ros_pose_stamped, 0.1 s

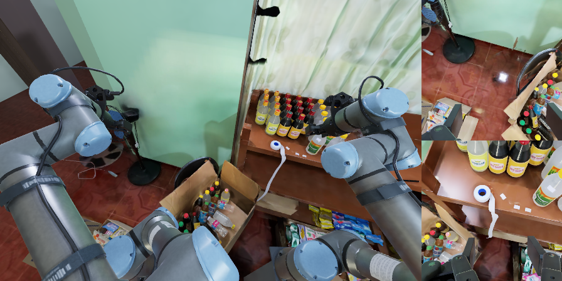R 400 -392 740, 51 -4 -86, -4 -100 2, 58. L 376 395 746, 48 0 -88, 2 -100 1, 88. Camera -109 41 1237, 68 -1 -74, 1 -100 3
right_pose: {position: {x: 0.3998, y: -0.3924, z: 0.7405}, orientation: {x: 0.964, y: -0.016, z: 0.264, w: 0.015}}
right_gripper: {position: 0.0579}
left_pose: {position: {x: 0.3758, y: 0.3949, z: 0.7457}, orientation: {x: 0.969, y: 0.010, z: 0.246, w: 0.002}}
left_gripper: {position: 0.0876}

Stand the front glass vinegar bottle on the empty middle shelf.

right_pose: {position: {x: 0.4573, y: -0.3805, z: 0.7176}, orientation: {x: 0.950, y: -0.037, z: 0.310, w: 0.025}}
right_gripper: {position: 0.0576}
